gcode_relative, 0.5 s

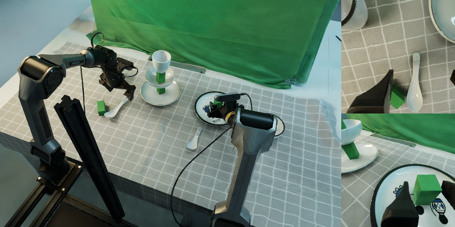R 475 -146 56, 73 54 -41, 59 -81 -1, 57. L 362 243 72, 16 -4 -99, -16 -99 1, 99. Camera -255 -230 875, 58 23 -78, 38 -92 0

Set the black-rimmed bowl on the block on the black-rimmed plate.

T1 G91 G1 X-23.8 Y-21.1 Z21.5 A-0.8 B0.9 C-0.6 S57.7
T2 G91 G1 X0.0 Y0.0 Z0.0 A0.0 B0.0 C0.0 S98.8
